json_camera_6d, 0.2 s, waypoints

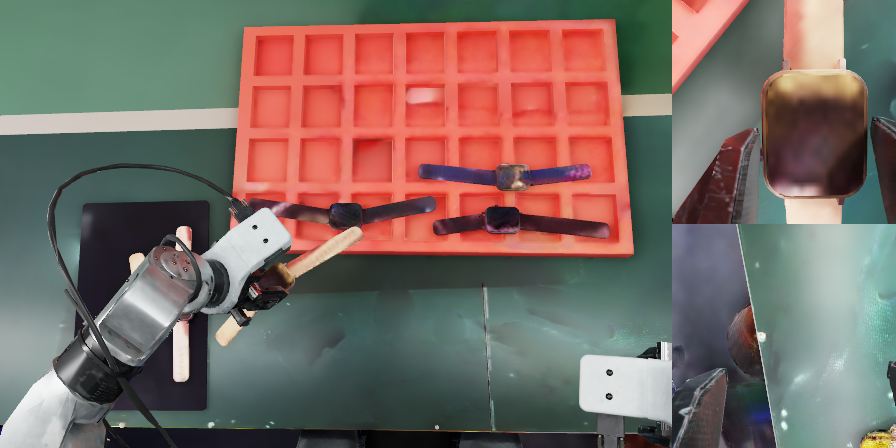R 298 167 619, 2 26 96, 13 -96 26, 54. L -77 68 742, 47 8 88, 60 70 -38, 35. Camera 845, -9 -24 -97
{"right": {"position": [0.298, 0.167, 0.619], "rotation": [-0.992, -0.117, 0.052, 0.127, -0.958, 0.258], "gripper": 0.054}, "left": {"position": [-0.077, 0.068, 0.742], "rotation": [0.645, -0.711, -0.282, 0.603, 0.699, -0.385], "gripper": 0.035}}

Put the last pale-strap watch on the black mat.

{"right": {"position": [0.298, 0.166, 0.618], "rotation": [-0.992, -0.116, 0.053, 0.126, -0.958, 0.257], "gripper": 0.055}, "left": {"position": [-0.149, 0.072, 0.751], "rotation": [0.485, -0.846, -0.221, 0.771, 0.533, -0.348], "gripper": 0.000}}
